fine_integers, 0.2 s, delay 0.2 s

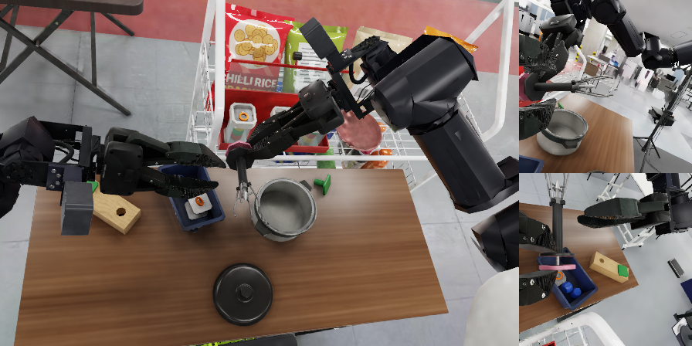R 466 29 203, -21 73 -65, 88 -15 -45, 23. L 407 100 229, -6 -97 -22, -41 22 -89, 36. Camera 157 204 747, 42 -29 -86, -15 -96 25
46596,2873,20285,-18885,-13124,-3408,2288,40687,10002,22885,4143,-21951,17391,3628

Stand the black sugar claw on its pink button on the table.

46588,2856,20275,-18894,-13134,-3397,1226,40648,7258,21994,4246,-22193,17161,3570
